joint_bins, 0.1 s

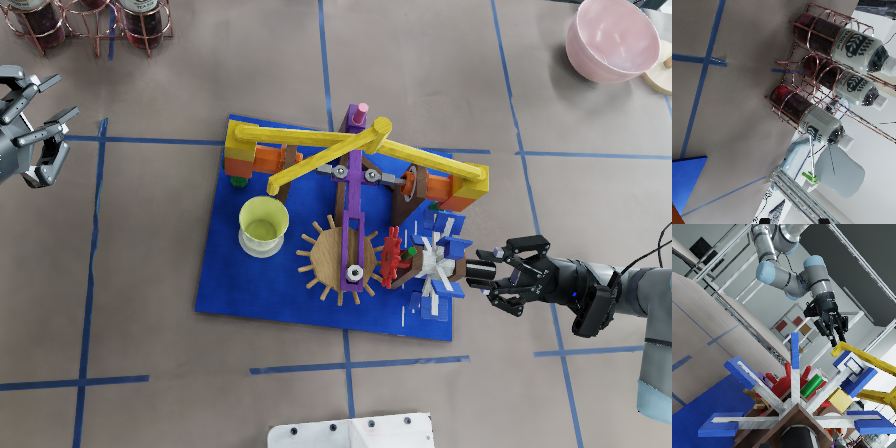R joints 21 -89 101 -147 -95 -211, 329 -196 125, 17 99 0, 70 -12 70, 46. L joints -37 -81 -114 -161 -74 -168, 505 379 283, 79 -37 -49, 61 37 70, 35. Camera 152 199 850, 32 -22 -92, -8 -98 20

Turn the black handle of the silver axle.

128 128 128 128 128 128 133 128 128 128 128 128 128 104
